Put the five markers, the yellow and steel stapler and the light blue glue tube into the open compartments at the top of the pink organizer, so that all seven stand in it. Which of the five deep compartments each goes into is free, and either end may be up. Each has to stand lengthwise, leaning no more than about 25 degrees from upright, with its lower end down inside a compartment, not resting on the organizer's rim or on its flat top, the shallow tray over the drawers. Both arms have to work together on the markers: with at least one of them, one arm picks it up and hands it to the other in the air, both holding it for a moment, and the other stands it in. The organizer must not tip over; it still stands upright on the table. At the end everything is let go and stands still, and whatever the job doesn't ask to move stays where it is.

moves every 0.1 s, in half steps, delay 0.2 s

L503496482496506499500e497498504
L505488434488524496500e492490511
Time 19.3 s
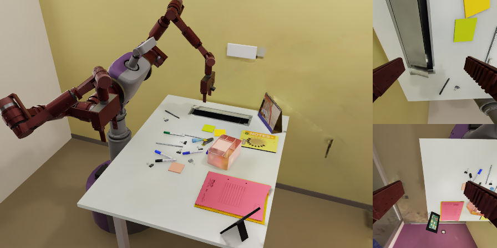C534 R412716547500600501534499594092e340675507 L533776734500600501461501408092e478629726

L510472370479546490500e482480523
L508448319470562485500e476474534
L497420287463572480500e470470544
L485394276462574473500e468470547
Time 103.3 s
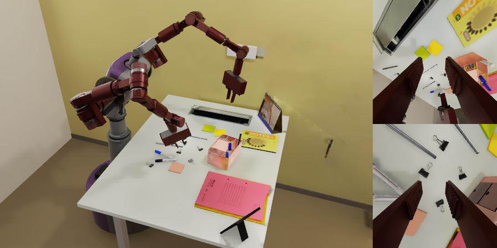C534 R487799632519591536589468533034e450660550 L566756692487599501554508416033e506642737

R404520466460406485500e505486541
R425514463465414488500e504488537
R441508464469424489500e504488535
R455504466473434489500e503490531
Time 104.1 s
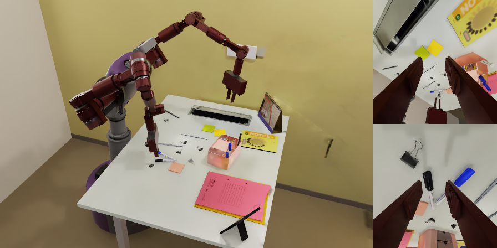C534 R455805620512599504494497600034e452655564 L566756692487599501554508416033e506642737

hold
hold
hold
hold
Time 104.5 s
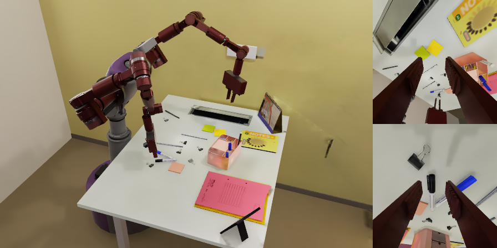C534 R454805618513599502487500599034e452655565 L566756692487599501554508416033e506642737

R504508499
R509518495
R507524495
R507526495500502500500
R504528499e520538487
R502526498e521542481
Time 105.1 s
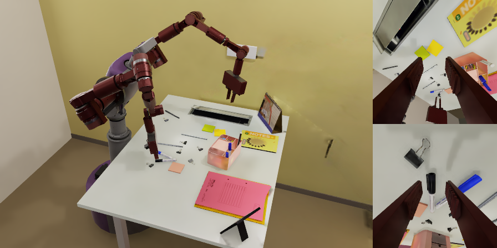C534 R455808618513599502487500599034e454658565 L566756692487599501554508416033e506642737

R500524500500502500500
R502522500
R502518500
R500514498e509528481
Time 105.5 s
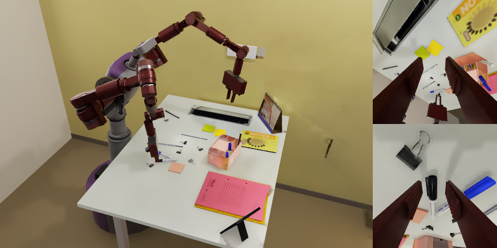C534 R456813618514599502489500599034e458664564 L566756692487599501554508416033e506642737

R498512500e508528477
R498506500500502500466
R500502500500502500466
R500500500500500500484
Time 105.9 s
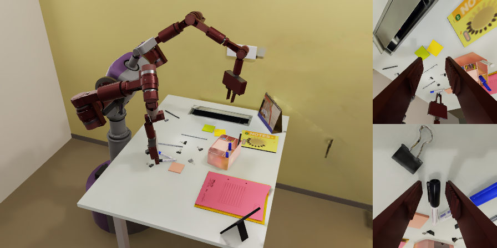C534 R456816617513599501489500599026e460668562 L566756692487599501554508416033e506642737

R500500500502500500484
R500500500500500500484
R500488500
R500476500
R502470500
R502470500
